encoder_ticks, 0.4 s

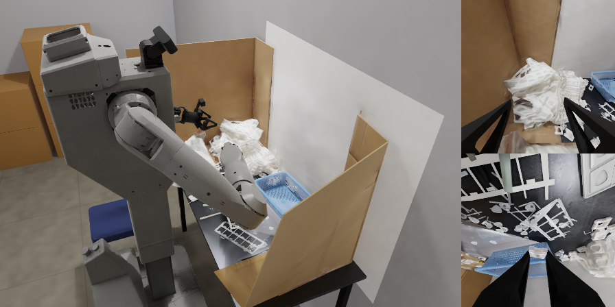R joints -49 -38 87 111 59 -3 82, 451 -33 79, 33 -7 -94, 24 97 1, 27. L joints -33 10 17 -135 16 35 5, 415 345 233, 93 2 -36, 2 -100 0, 89. Camera -76 -1204 1138, 30 77 -56, 93 -36 0
1490,1621,3035,3311,2714,2010,2976,27,1667,2164,2241,508,2227,2449,2108,89

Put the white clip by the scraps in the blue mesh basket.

1438,1584,2944,3195,2504,2174,2950,16,1667,2164,2241,508,2227,2449,2108,89
